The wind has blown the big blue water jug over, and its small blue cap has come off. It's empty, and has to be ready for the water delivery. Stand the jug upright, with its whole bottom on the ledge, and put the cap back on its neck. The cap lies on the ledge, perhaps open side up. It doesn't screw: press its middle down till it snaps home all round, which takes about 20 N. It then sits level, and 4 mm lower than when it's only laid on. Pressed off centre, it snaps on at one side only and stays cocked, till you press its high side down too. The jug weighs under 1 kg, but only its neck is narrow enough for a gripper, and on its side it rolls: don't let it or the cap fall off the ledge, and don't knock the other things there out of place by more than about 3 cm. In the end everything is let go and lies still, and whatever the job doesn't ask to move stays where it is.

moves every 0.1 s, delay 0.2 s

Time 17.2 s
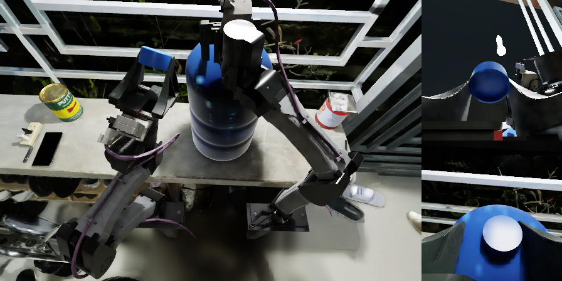C560 R513595379488500599599499512087 L479572333522406527595514472057

R504496499
R503496499
R503496499
R503496499
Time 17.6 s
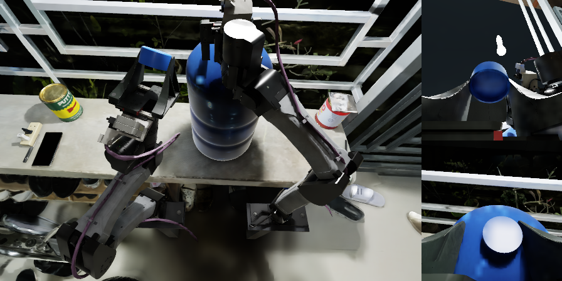C560 R513595379488500599599499512087 L479572333522406527595514472057

R502496499
R502497499
R501497499
R500498499
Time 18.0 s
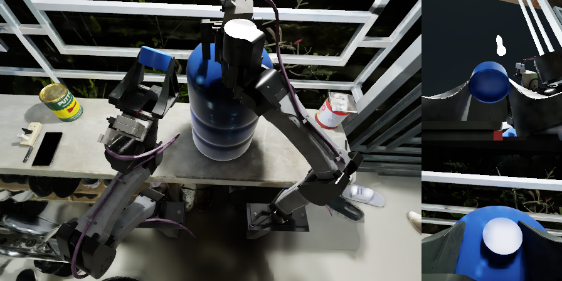C560 R514595380489500599599499511087 L479572333522406527595514472057

R500498499
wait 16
R508496487
R516493474
R517493474
R514494468499498500500
R507503467497496497500
R504509465496491496500
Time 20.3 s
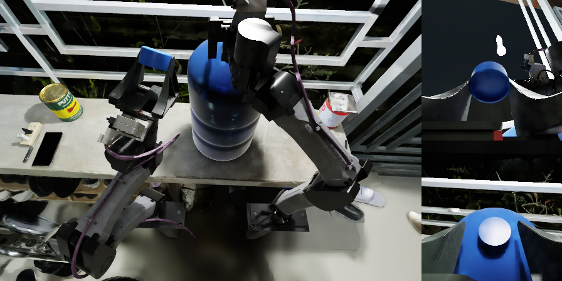C560 R518589373488496599599502512087 L479572333522406527595514472057

R508509462497487496500
R507510473497490496500
R508511474497485497500
R507518476496480495500
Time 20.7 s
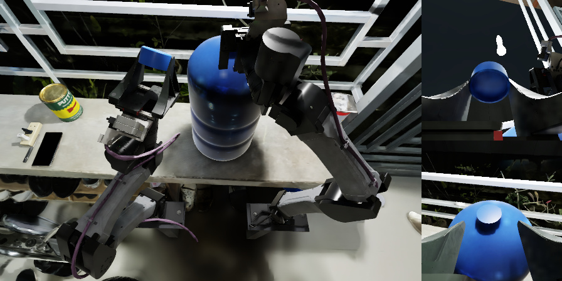C560 R523585361479495598598503521087 L479572333522406527595514472057

R497516480493477498500
R487507484492477504500
R476502489490477509500
R473499490488477512500
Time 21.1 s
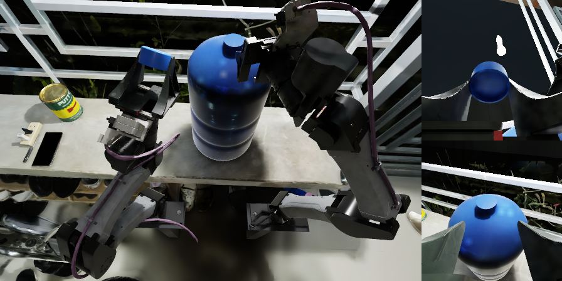C560 R529584353463497593593502537087 L479572333522406527595514472057

R472499490487477513500
R472497489487477514500
R471498488486477514500
R469498488485476514500
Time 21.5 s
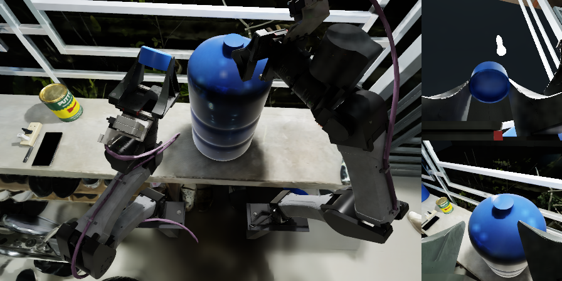C560 R525580349445498583582516555087 L479572333522406527595514472057

R466499490484476513500
R464500491484477513500
R460501492483477512500
R459500494483478512500
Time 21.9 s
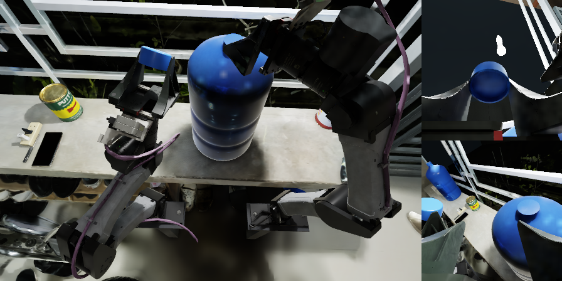C560 R518575345428495569565532569087 L479572333522406527595514472057

R455498496484479513500
R452498496483479512500
R464503497485485508500
R466504498486486507500
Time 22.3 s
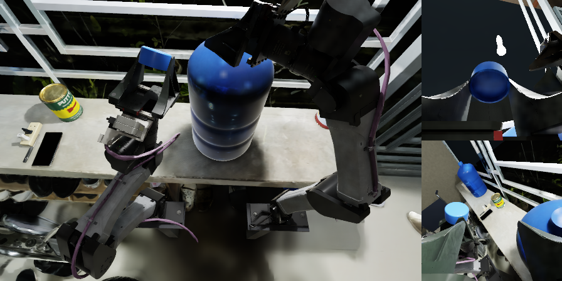C560 R507570343416492553543547577087 L479572333522406527595514472057

R467502498487487507500
R466501498488487507500
R474507502489491503500
R476509503489493502500
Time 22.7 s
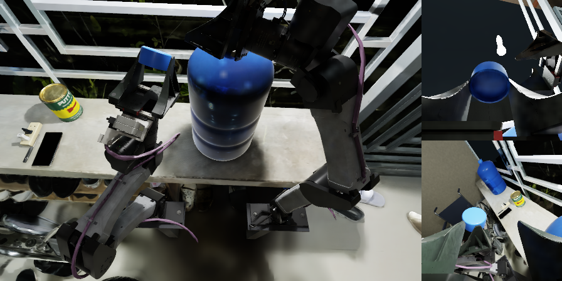C560 R497567341409487540527557578087 L479572333522406527595514472057

R478507502491494502500
R479506502491494503500
R481507504491494502500
R482509505491495501500
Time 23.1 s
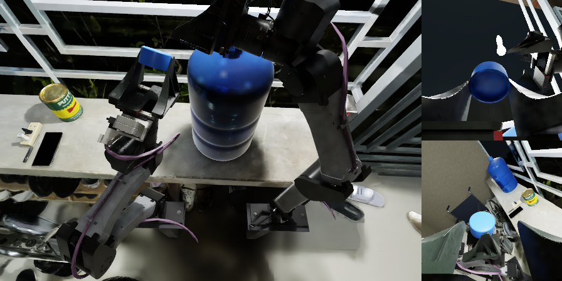C560 R492566340407485534518562577087 L479572333522406527595514472057

R482510505492495500500
R482509504493495500500
R483508504493496500500
R485508503493496500500
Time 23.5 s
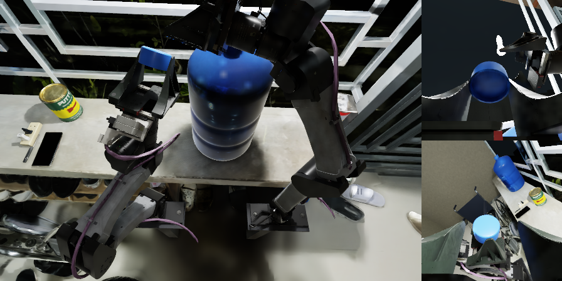C560 R488565340406483530512565575087 L479572333522406527595514472057

R488509504494498500500
R490510505494499499500
R491512505494499498500
R491514506494499498500
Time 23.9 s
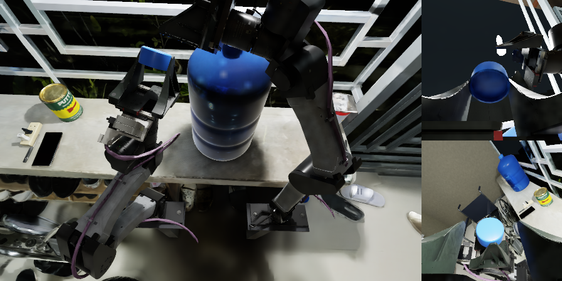C560 R486564340406481527509566575087 L479572333522406527595514472057

R491514506494499497500
R492514507495500497500
R493513507496500497500
R495509505497500498500
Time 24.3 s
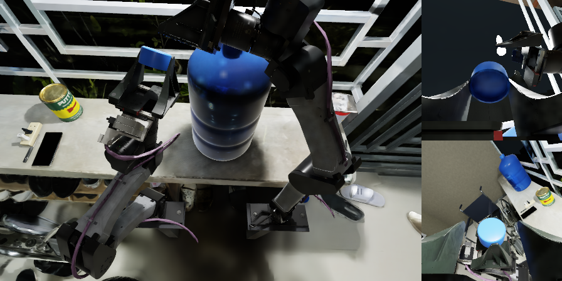C560 R486565339405482527508567574087 L479572333522406527595514472057

R498506503
R498504502
R499503502
hold
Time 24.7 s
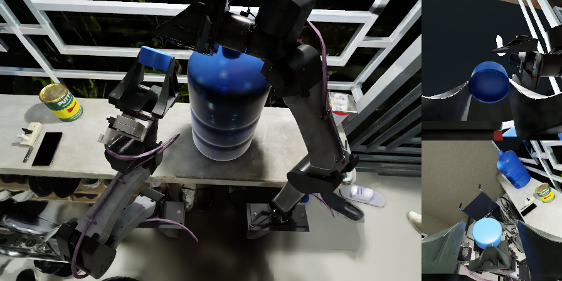C560 R484567340405484527509569572087 L479572333522406527595514472057

hold
hold
hold
R495503495
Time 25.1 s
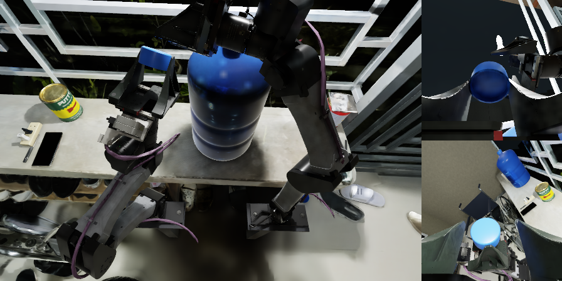C560 R484567341405485527509570571087 L479572333522406527595514472057

R489506490
R492503490
R498494488503502503500
R501492485504503503500
R498494484504502502500
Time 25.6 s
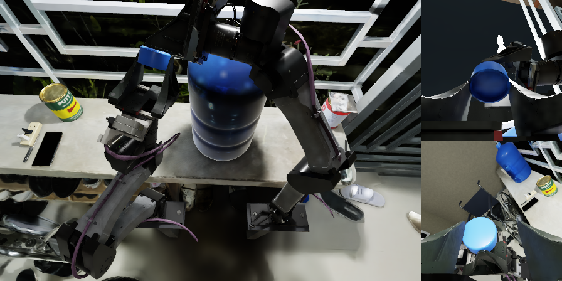C560 R479572340404488526510572569087 L478572333521406528595513472057

R499495486504500502500 L501501502
R497497486504499501500 L502502504
R496499484503497500500 L503503504
R494501483503497500500 L503503504
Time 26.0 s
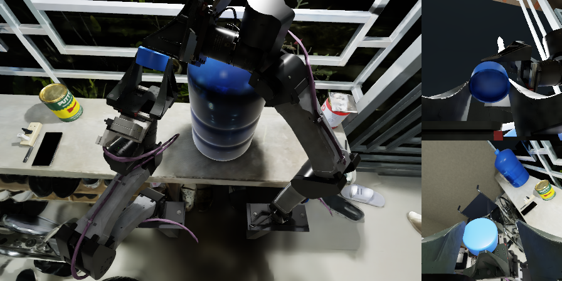C560 R478571339406486531512571569087 L478571332521406527595513472057

R493502482503496500500 L504503504
R491503481503495499500 L504503505
R491504480503494498500 L504503504
R491504481503493498500 L505503504
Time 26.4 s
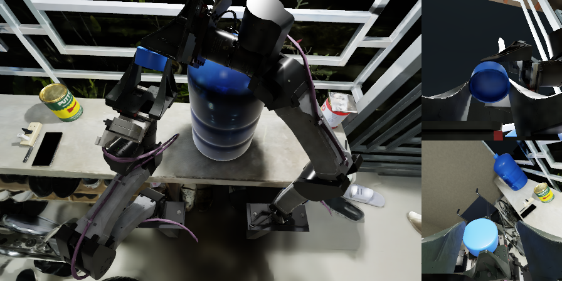C560 R478571338407484534513571569087 L477571332520406526595512473057

R492505481503492498500 L505504504
R492505481503491498500 L505504504
R492505481503491497500 L505503504
R491505481503491497500 L505503504
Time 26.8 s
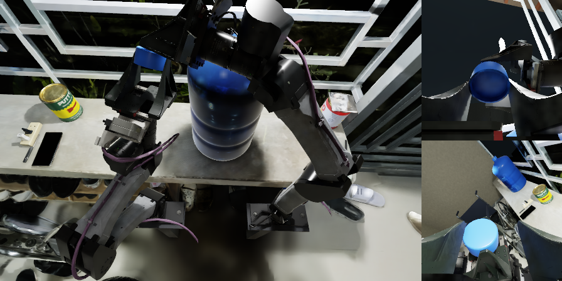C560 R477571338408484536514572568087 L477571332519405526596512473057

R492504481503491498500 L505503504
R492504481503491497500 L505503504
R492505482503491497500 L504503504
R502497500 L493496492503499496490
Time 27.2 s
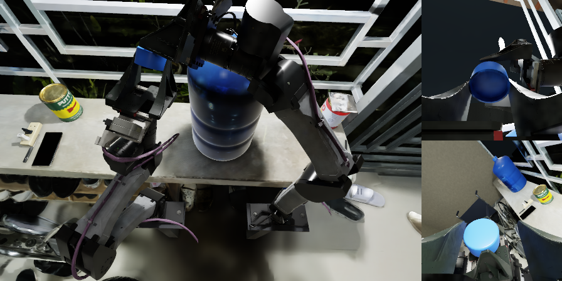C560 R476572335406485532512571569087 L479572334522407528595514472057

R504495504 L490494489503499495490
R504495505500502502500 L490496492502498496490
R504495507500504502500 L491496493502499496490
R504495507499504502500 L493498495501499497490
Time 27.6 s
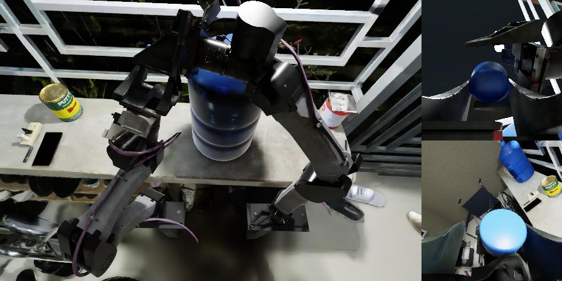C560 R474574331404487524508569572087 L481573335525408529594517471057

R504496507499504501500 L495499499
R503497506499503501500 L497500500
R503496505500503501500 L498501502
R503496503 L499501501
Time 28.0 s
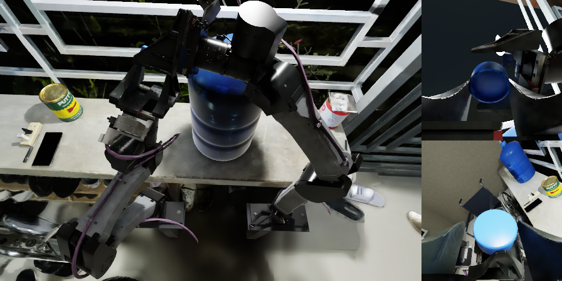C560 R475573331404486524508569572087 L479572333523407527595515472057

R502497502
R502497501
R501497500
R501497499
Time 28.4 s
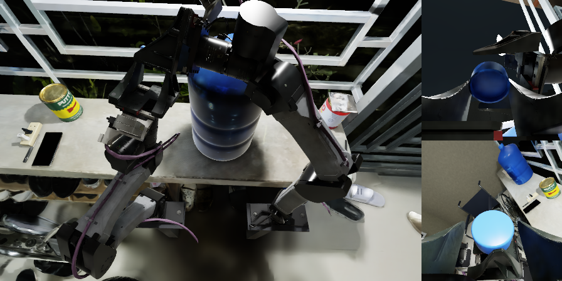C560 R475573332405486526509569572087 L479572333522406528595514472057

hold
hold
hold
hold
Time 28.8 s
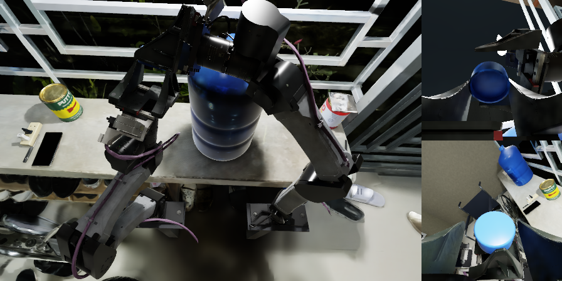C560 R475572332405485526509569572087 L479572333522406528595514472057

R499501500500500500460
R499501500500500500460
R499501500500500500469
R500499498500499501481 L501501502
R500499498500499501482 L501501502
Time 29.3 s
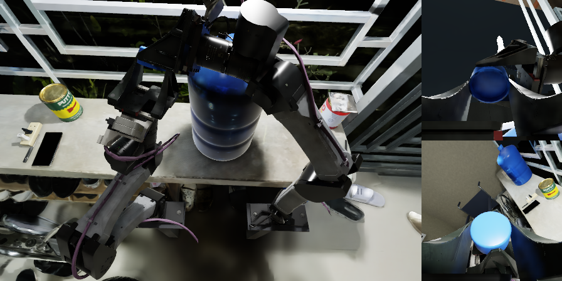C560 R475573333405486527510569572057 L478572333522406527595514472057

R500500498500499501482 L502501502
L502501502
L501501502
R501500498 L501501502
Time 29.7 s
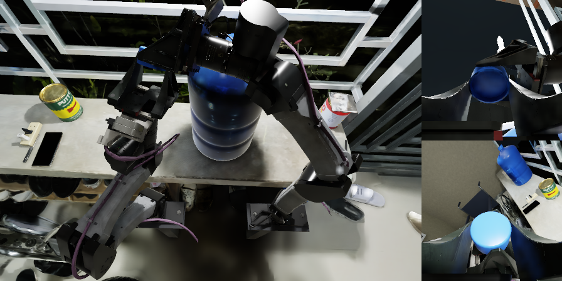C560 R475573333405485527510569572057 L478572333521406527595514473057

L502501502
L502501501
L502501501
L502501501
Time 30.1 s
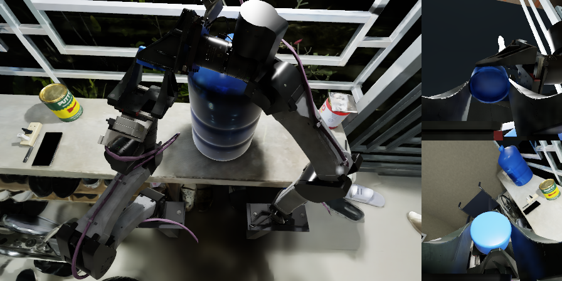C560 R475573333405485527509569572057 L478572333521406527596514474057

L502501501
L501501501
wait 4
L501500501500501500531
L501500501500501500531
L500500501500500500524
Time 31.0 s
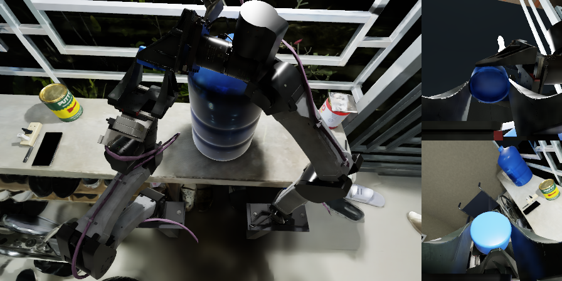C560 R475573333405485527509569571057 L478572333521406527595514473060

L498498497
L498498497502497500500
L498498497502497500500
L498499498501497500500
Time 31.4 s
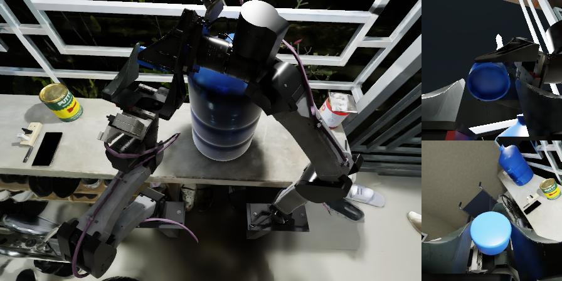C560 R475572333405485527509570571057 L479572334522406528594513470087

L498499499501497500500
L498499498
L494509491
L491519483499499500500
L495524484493502503500
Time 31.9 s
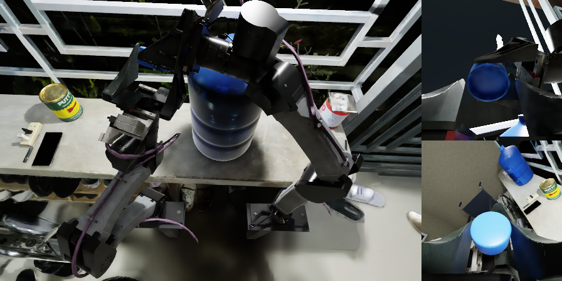C560 R475572333405485527509570571057 L479573334522407528595514472087

L500521488487504505500
R507496506501501499490 L505518493484505506500
R515492512502501498490 L506515495483505505500
R526492517507503496490 L505510497484504504500
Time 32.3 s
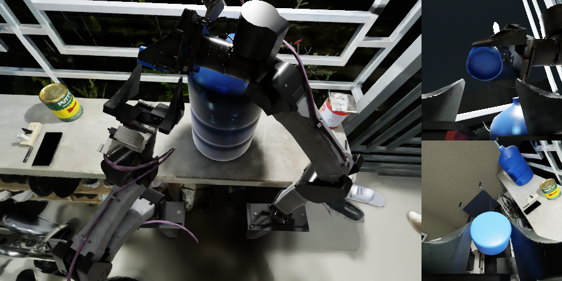C560 R475573333405485527509570571057 L479582331529413539593516468087

R531496520511503495490 L502503496486503502500
R524506518510502493490 L495492492492501499500
R528507515512502492490 L493488492493501498500
R533506512514502492490 L495491494491501499500
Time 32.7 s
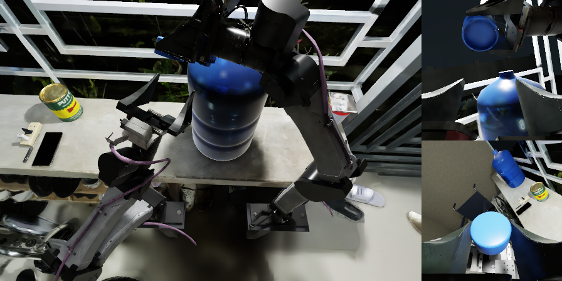C560 R484571339406487531515566574057 L485591334541429557589517458087

R538506513516502491490 L497492495490502500500
R537510513516502490490 L496491495490502500500
R535515516515502489490 L496491496490501499500
R532518518513502488490 L498491496490502498500
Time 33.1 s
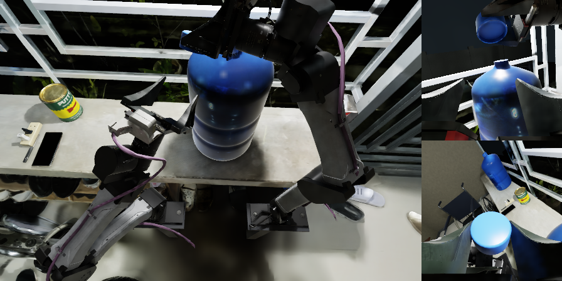C560 R496572345407489535524554580057 L488595335546441566587516453087

R533519520513502488490 L500493498488502499500
R534518519514502488490 L501495502486502500500
R534517517514501489490 L503496502486503499500
R534516516514501489490 L503496502486503498500
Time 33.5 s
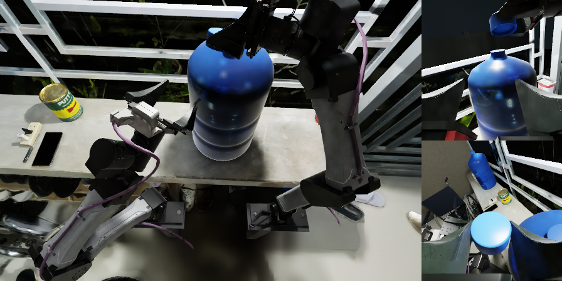C560 R509575352408493539533540585057 L489597335551454573585515449087

R534515516514501489490 L504496501486504498500
R531514516513501489490 L504494501487504498500
R521511512510500492490 L503490499491503496500
R517511510508499493490 L503490498493503496500
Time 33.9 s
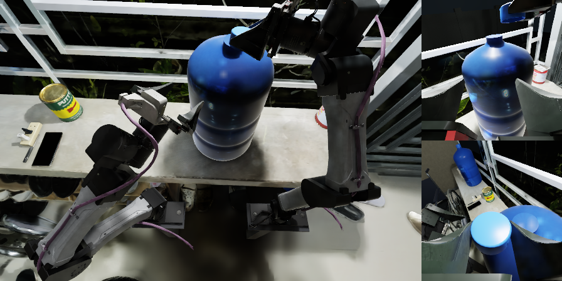C560 R521579358410495544541524588057 L491601337555471578583511445087

R516511511507499494490 L502491498494503496500
R517509511507500494490 L502491499494502497500
R514509510506500495490 L502491498495502497500
R512508509505500496490 L502490498496502496500
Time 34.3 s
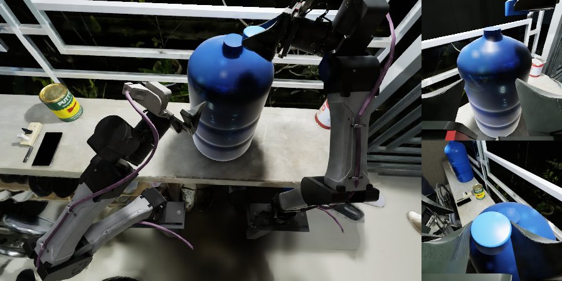C560 R528581361411497545544514589057 L493602338557479580582507443087

R510508509503500497490 L501489498496502496500
R510507508503500497490 L500489497496502496500
R509506508503500497490 L501489497497502496500
R509507508503501497490 L500489498497501496500
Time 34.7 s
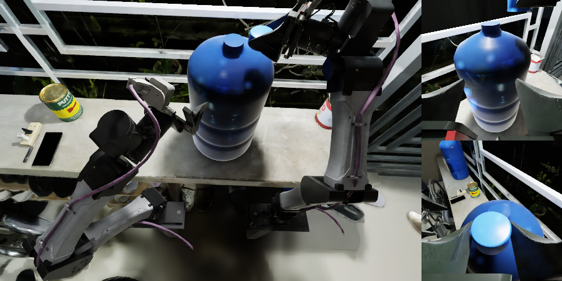C560 R531582363411498545545507589057 L494603338558485580581505442087

R508507509502501498490 L500489498497501496500
R506506508 L499488498498501496500
R504505506 L499488497499501495500
R503504505 L498487497500501495500
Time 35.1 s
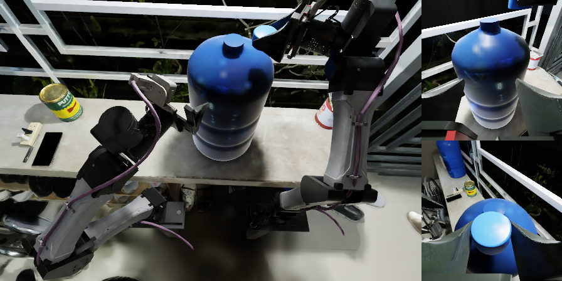C560 R534583364411498546546504589057 L495604339559488580581504441087

R503504505 L498487497500501495500
R503504505 L498489498500500496500
R502504505 L500494499
R502504505
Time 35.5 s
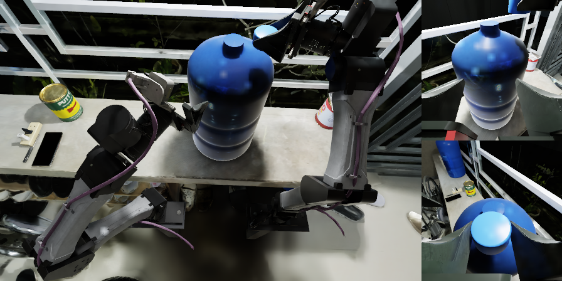C560 R534583365411498546546503589057 L494602338559487580581502441087

R501504504
R501503503
R500503503
R500501502
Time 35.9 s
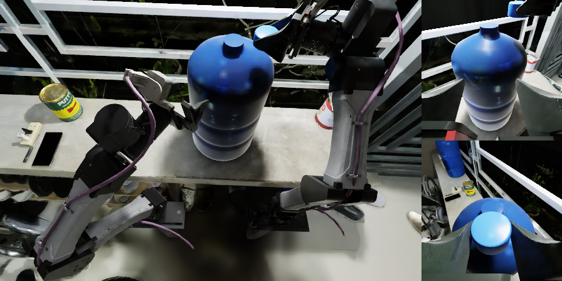C560 R534584365411498546546503589057 L494601338559486580580500440087

R500501502
R500501502
R500501502
hold
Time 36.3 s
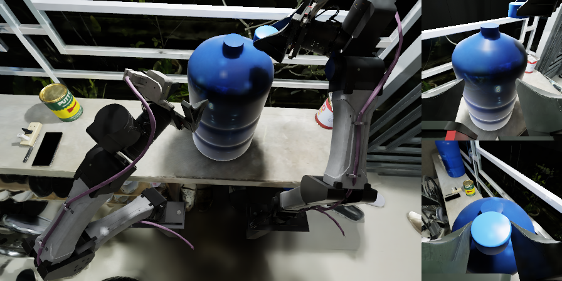C560 R534584365411498546546503589057 L494601338559486580581500441087

R500501502
hold
hold
hold
hold
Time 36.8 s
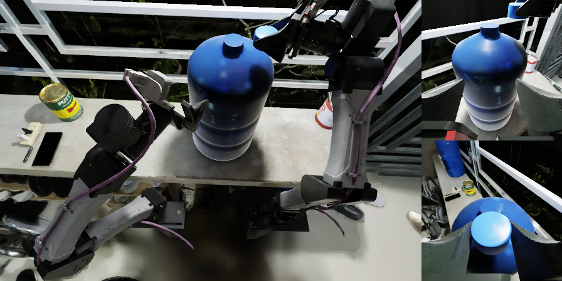C560 R534584366411498546546503589057 L494601338559486580581500441087

hold
R489501506
R478502512
R471503517
R473502518
R478499516501503500490
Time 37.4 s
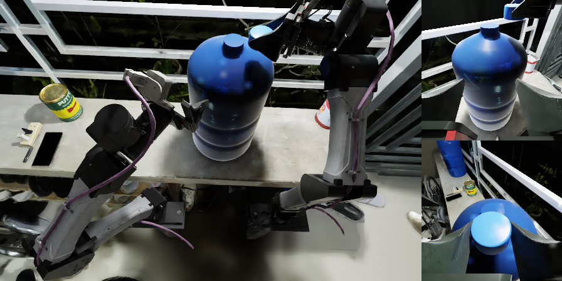C560 R530585367410499544544504590057 L494601338559486580581500441087

R486494510503503500490
R488494507502503500490
R489494507502503500490
R488494506
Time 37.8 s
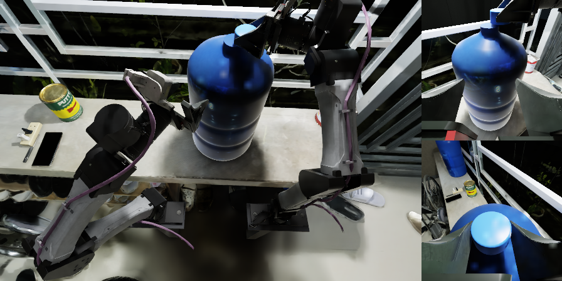C560 R523587372410499544544505590057 L494601338559486580581500441087

R490495505
R490495504
R491495504
R490495505
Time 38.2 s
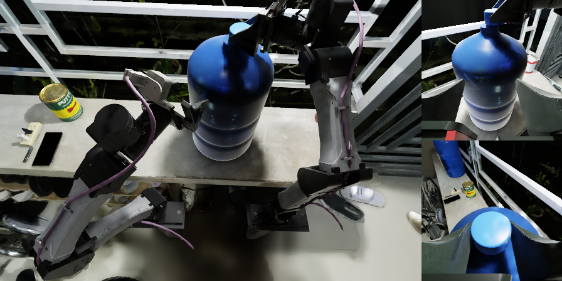C560 R520588373411500545545504589057 L494601338559486580581500441087

R492495504
R494494502
R497493500
R498493499
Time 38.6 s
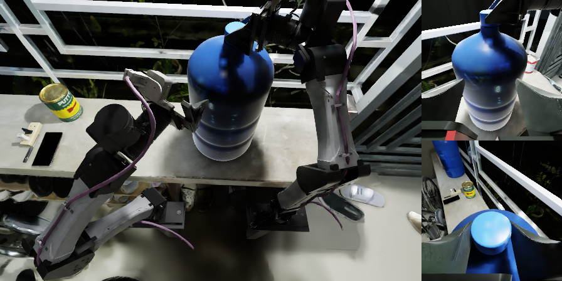C560 R517588375411500545545505589057 L494601338559486580581500441087

R498493498
R497493498
R498493498
R499495498
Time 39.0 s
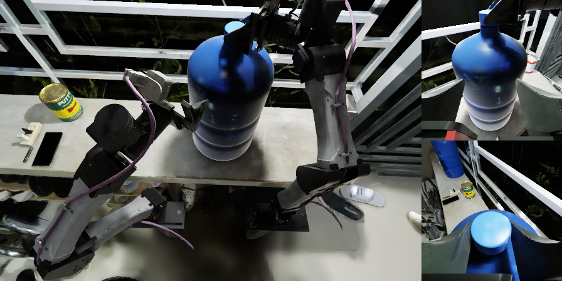C560 R517588375411500546546504589057 L494601338559486580581500441087

R500497499
hold
hold
hold
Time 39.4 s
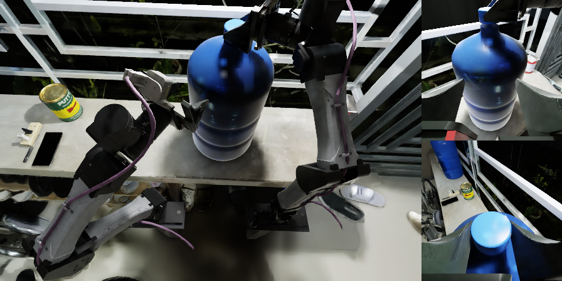C560 R517586375412499547547503588057 L494601338559486580581500441087

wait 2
R499504500
R498507500
R499509500
R500512500
R501510497
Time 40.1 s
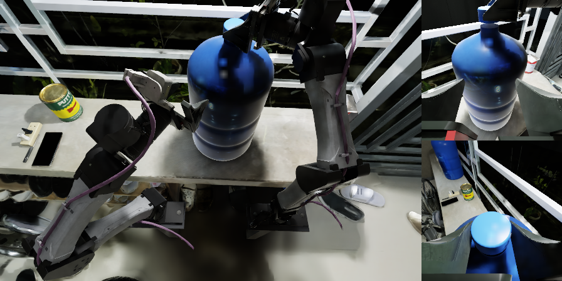C560 R516587375411498546546502589057 L494601338559486580581500441087

R502508495
R501510496
R501512497
R501515500497500499490
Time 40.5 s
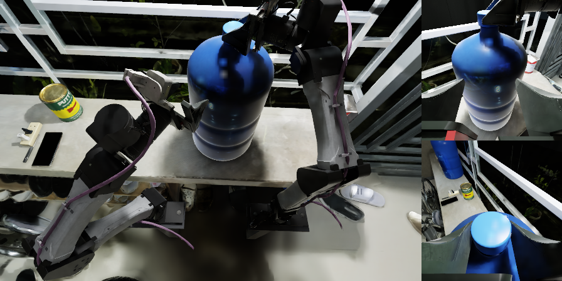C560 R516588376411498546546502589057 L494601338559486580581500441087

R500518502495500499490
R500521505492500500490
R499523506489500500490
R499528508486500501490
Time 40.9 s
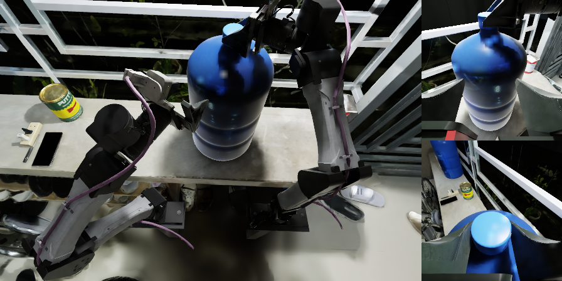C560 R516590375411498546546502589057 L494601338559486580581500441087

R498535511482500501490
R498542514480500501490
R497548517478500501490
R497553519478500499490
